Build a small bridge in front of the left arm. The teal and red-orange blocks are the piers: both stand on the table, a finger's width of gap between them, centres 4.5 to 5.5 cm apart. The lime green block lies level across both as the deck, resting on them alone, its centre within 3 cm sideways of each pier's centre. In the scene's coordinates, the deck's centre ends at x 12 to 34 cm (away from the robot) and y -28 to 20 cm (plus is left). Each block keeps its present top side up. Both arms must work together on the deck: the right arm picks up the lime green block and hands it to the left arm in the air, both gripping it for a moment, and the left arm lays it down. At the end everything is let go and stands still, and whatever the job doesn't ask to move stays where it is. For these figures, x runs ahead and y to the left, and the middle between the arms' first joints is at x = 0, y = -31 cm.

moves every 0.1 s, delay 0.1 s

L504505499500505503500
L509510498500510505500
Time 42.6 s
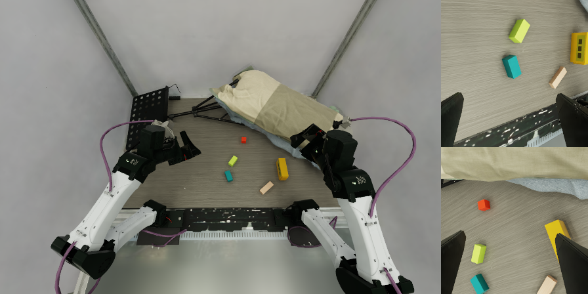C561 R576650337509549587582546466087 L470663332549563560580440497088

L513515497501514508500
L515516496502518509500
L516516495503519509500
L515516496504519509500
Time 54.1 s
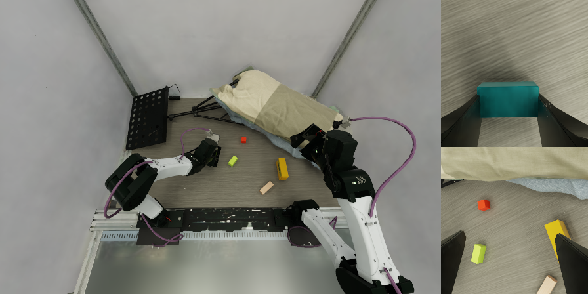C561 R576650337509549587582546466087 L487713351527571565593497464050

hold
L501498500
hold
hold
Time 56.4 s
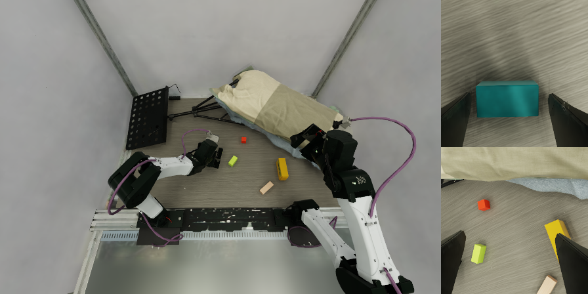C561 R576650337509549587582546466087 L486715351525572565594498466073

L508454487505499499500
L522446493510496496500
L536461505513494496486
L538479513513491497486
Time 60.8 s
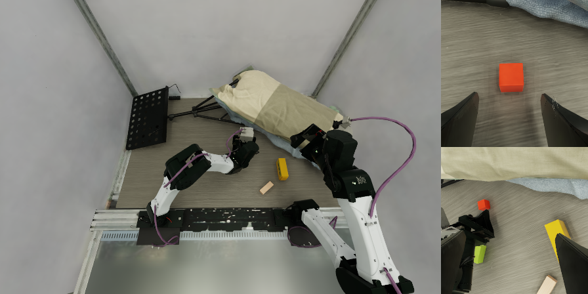C561 R576650337509549587582546466087 L529708373516532594599500483060

L505519525
L505509515500500499491
L508498508501502497492
L508495503501502497494
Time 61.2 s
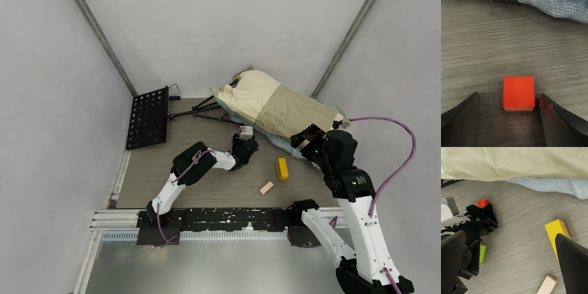C561 R576650337509549587582546466087 L529715379512533594599502487054

L506497501500502498500
L506498501
L506497501
L505498501501502498494
L503499500500501499494
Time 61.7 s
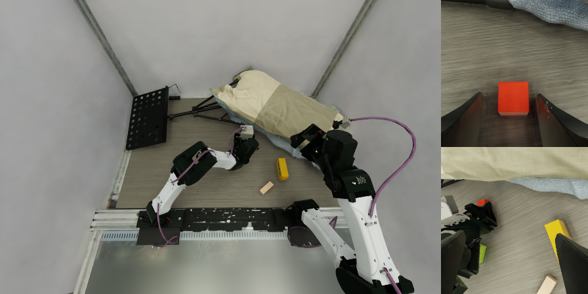C561 R576650337509549587582546466087 L530714380513532594599501486051

L502500500500501499495
hold
hold
hold
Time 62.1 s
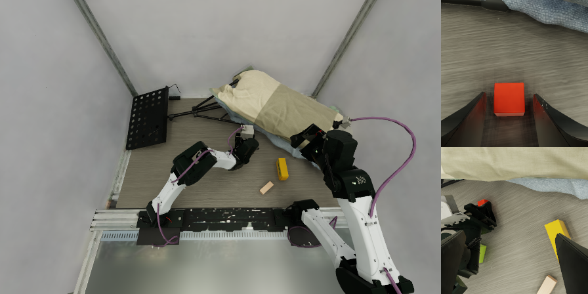C561 R576650337509549587582546466087 L531714380515532594599500484045

L499500500500500500494
L499500500500500500494
L499500500500500500495
hold
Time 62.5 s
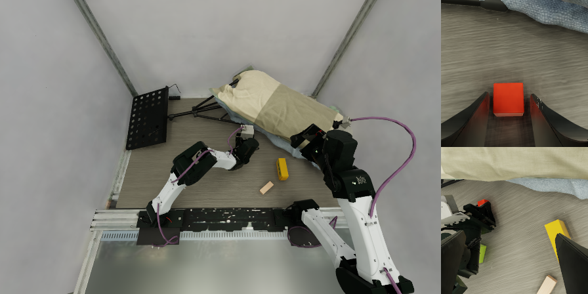C561 R576650337509549587582546466087 L531714380515532593599499484040

hold
hold
L499501500500500500461
L499501500500500501461
L499501500500500501475
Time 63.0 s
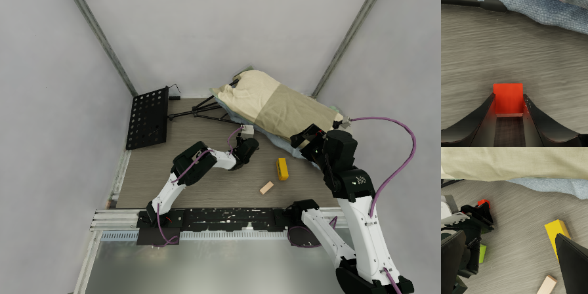C561 R576650337509549587582546466087 L531713380515532594599499484025

L499501500500499501476
L499501500500499501476
L499501500500499500476
R491507502497501501471 L499486499
R482514504493502502471 L498471499
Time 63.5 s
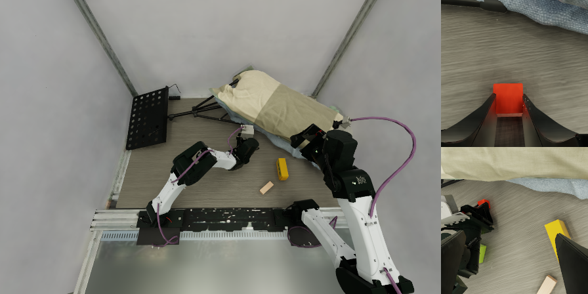C561 R576650337509549587582546466084 L531713380515532594599499484024

R477519505491502503479 L498462499
R477524506488505502500 L487458491500501500490
R481524506488508502500 L479454483501502498490
R480522505488508502500 L471457477502503497490
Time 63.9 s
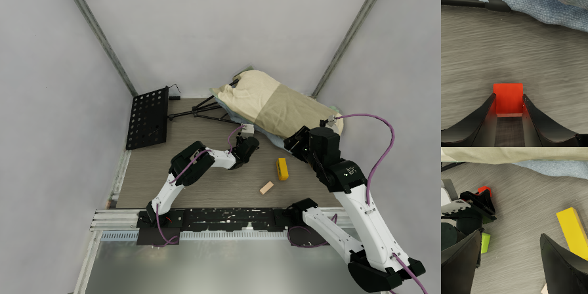C561 R567656339504557582582545464059 L529710378515534593599502484024

R480520506489508502500 L466469472502504498490
R480517506489508502500 L467479472502505498490
R478515506490508502500 L467486471502506498490
R477515505490507502500 L468487471502507497490
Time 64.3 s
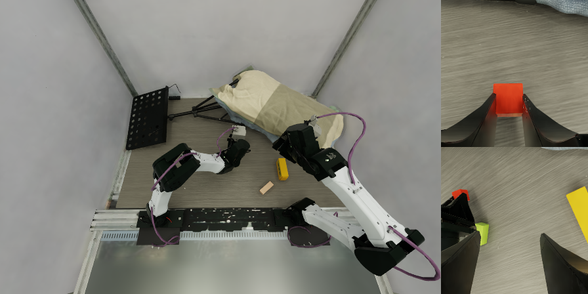C561 R559665341506568573580540456059 L517705370517535592598503481024

R477516505490507502500 L469484472503507495490
R477517504489506501500 L470482473503506494490
R476517504489505501500 L470482473503506494490
R475515504489504501500 L470484473503506494490
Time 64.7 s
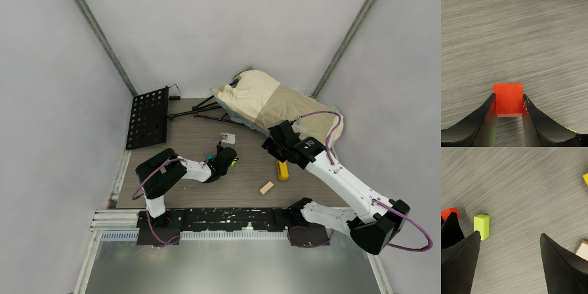C561 R550672343507578562578534448059 L505705360521536591597504476025

R474517504488504500500 L469486472503506495490
R472518503487503500500 L469489472503506495490
R471520501486502500500 L469491472503506495490
R471520500485501500500 L469493472503506495490
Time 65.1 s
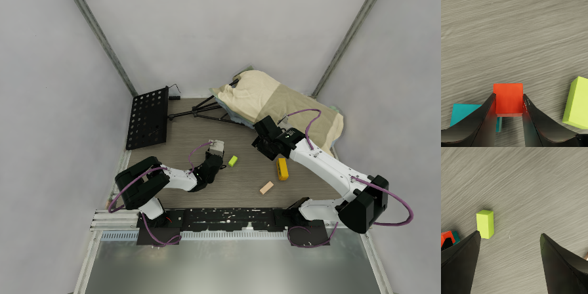C561 R542679346509584553577528443059 L494704351526535590596502471025

R469522499484501500500 L472503475503506496490
R466524499482500499500 L475512477503506496490
R470521497484500499500 L482515483502505496490
R470522496483499498500 L491515490503504495490
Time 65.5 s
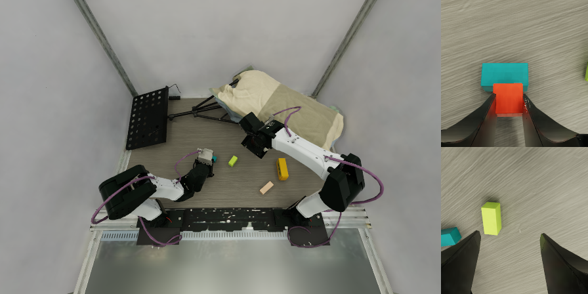C561 R532687349509591540577519439059 L483708343530534589594502467025

R471522495482499497500 L500513497503503494490
R473518495484499497500 L504510500504502494490
R476523494484498497500 L504502500503502495490
R482523490485498496500 L503496499503501496490
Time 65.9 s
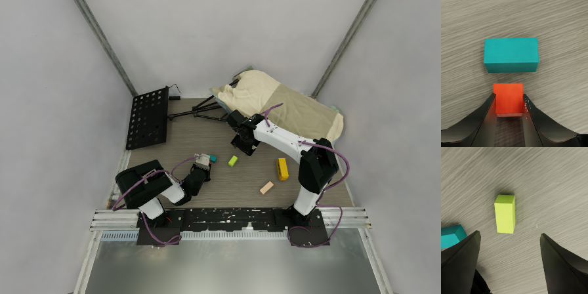C561 R522694352509596527578510439059 L482714342532532589594500466025

R485520491486498496500 L500497498
R487518492488499496500 L500497498
R491512490490499497500 L499499497
R496510489493499497500 L498500497
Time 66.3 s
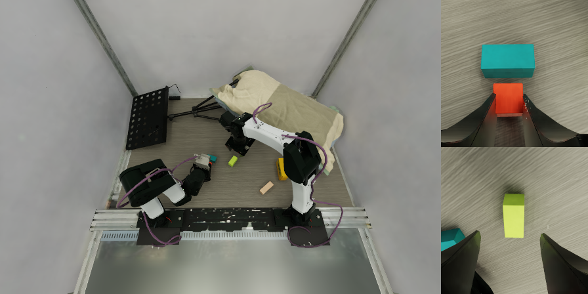C561 R515702353511598517580502439059 L483713342533530589594498466025

R499508489494500497500 L499500497
R501508490495500497500 L500499498
R501510491495500497500 L501499499
R501511492496500497500 L502499499
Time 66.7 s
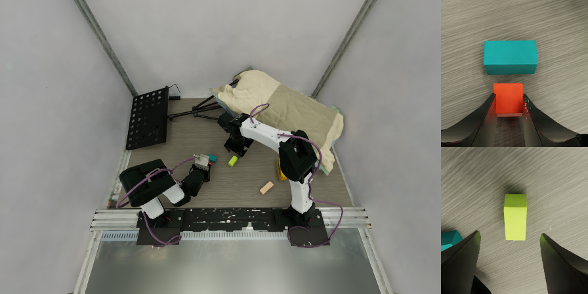C561 R515704353511598514580500440059 L482713342533530589594499465025

R500511493496500498500 L502499499
R500511494497500498500
R501510493497500498500
R502508492497500497500
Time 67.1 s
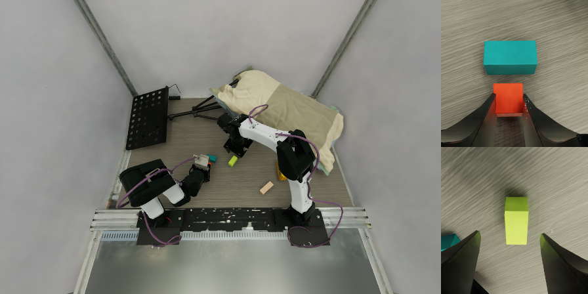C561 R514706353511598514580500440059 L482713342533530589594499465025

R503507491497500497500
R504507491496500497500
R504507491496500497500
R504507490496500497500
R504506491496500497500
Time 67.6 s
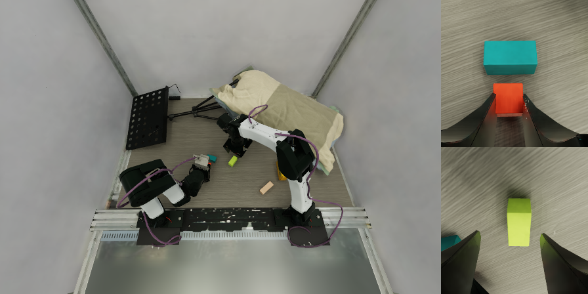C561 R514706353511598514580500440059 L482713342533530589594499465025

R503504491497500497500
R503502493498500498500
R503500495
R503500497
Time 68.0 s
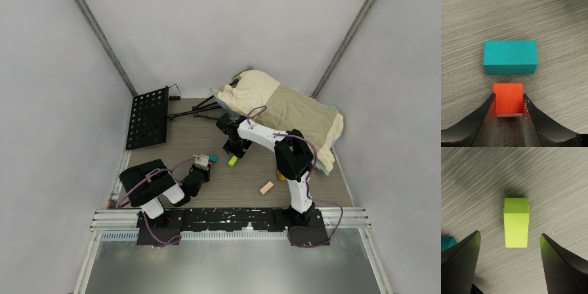C561 R514708352512599512580497440059 L482713342533530589594499465025

R502498500
R501497501
R500497501
R500498502
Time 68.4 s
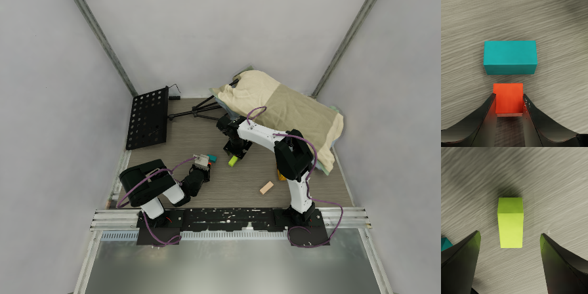C561 R515708351513599511580496440059 L482713342533530589594499465025

R500498502
R500498502
R500498502
R500498502
R500498502
R500498502 L500499498
R500498501 L500498495
R500498501 L500498495
R500498501 L498500496
R500498501 L494503498
